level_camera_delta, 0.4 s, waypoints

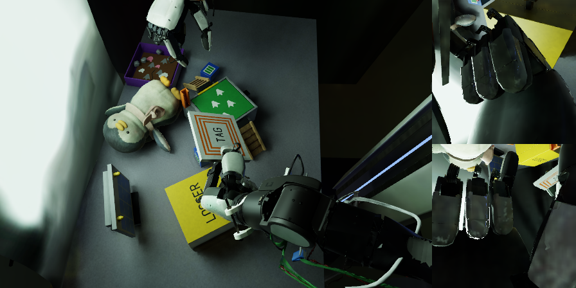R -51 510 514, 56 52 -64, 81 -18 56, 51, tips 40 110 70, 45 34 76, 24 75 5, 38 73 -10, 51 70 -25. L 16 501 235, -46 3 89, -39 89 -23, 8, tips 35 -86 72, 37 -51 74, 22 -73 12, 37 -72 -1, 51 -71 -14. Camera 678, 0 89 46, 100 0 0

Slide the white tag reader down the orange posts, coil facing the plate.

R497461479499507484492t500498500i500502500l500500500 L504493560489512518492
